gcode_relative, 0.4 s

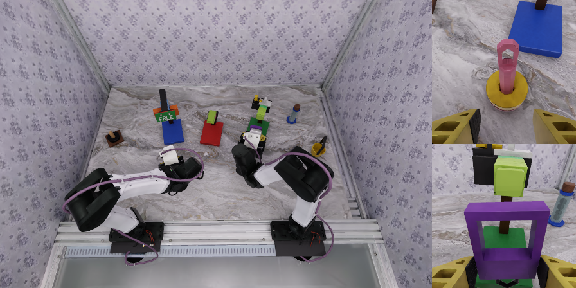R 365 -162 111, 93 -33 -17, -32 -94 8, 46. L 264 190 73, 74 33 -58, 40 -92 0, 42. Camera -169 -1 957, 50 0 -86, 0 -100 -1

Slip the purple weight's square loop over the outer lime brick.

T1 G91 G1 X7.4 Y-5.9 Z-2.8 A-0.9 B0.4 C-0.1 S34.8
T2 G91 G1 X0.0 Y0.0 Z0.0 A-0.1 B0.1 C-0.1 S42.3
